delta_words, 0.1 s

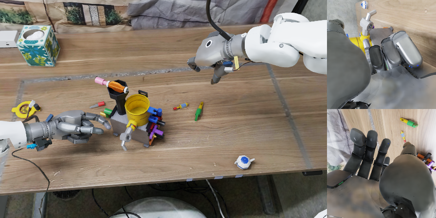R 125 605 513, -16 98 -8, -66 -4 75, 47, tips -69 134 238, -71 194 236, -92 134 186, -105 129 163, -107 127 139. L -179 711 387, 89 14 -43, 18 75 63, 47, tips -76 132 220, -75 192 221, -36 153 135, -15 153 131, 1 157 123. Camera 876, 0 84 55, 100 0 0

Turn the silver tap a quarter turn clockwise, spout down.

R right 33 down 14 near 4 tipnear 2 cw 3 tipright 3 open 3t500500500i500500500r500500500 L right 4 down 6 near 1 tipnear 6 ccw 2 tipright 2 open 3t500500500i500500500m500500500l500500500
